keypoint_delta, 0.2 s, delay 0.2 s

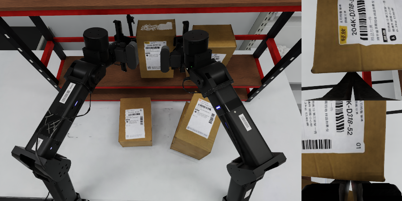R 78 469 471, -22 35 91, 0 -94 35, 0. L -68 471 475, 57 30 77, -1 93 -35, 0. Camera 795, -3 89 45, 100 3 0

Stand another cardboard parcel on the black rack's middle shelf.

R485512480464494491464494490 L514510478524491484524491483
